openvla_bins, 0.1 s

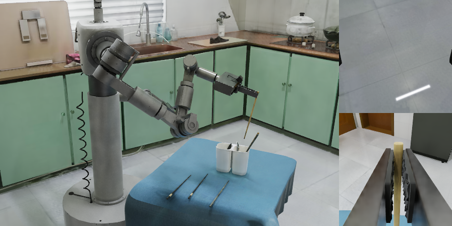R 380 -84 1745, 89 39 -25, -39 33 -86, 6. L 77 43 2649, 71 54 45, 29 36 -89, 94. Base. Camera 930, 0 -94 -34

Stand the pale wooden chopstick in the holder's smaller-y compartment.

128 132 130 128 128 128 0 128 128 128 128 128 128 254 128 128 128
